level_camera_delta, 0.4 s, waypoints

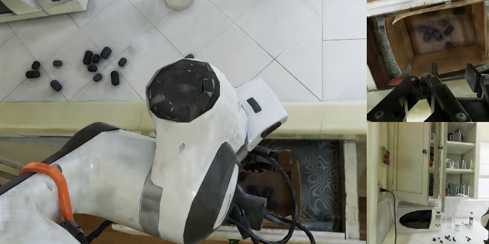R -98 707 160, 1 100 1, -96 0 27, 42. Camera 711, -25 92 31, 97 26 0

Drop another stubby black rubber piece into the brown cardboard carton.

R437428596499558500499
